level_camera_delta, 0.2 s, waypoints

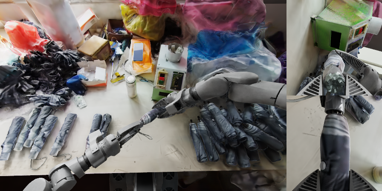R 82 650 259, -54 84 3, -53 -36 77, 48. L -24 618 168, 77 21 60, 0 -94 33, 37. Camera 798, 1 88 48, 100 -1 0

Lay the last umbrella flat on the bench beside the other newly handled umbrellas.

R499499499500500500458 L501500505505501504463
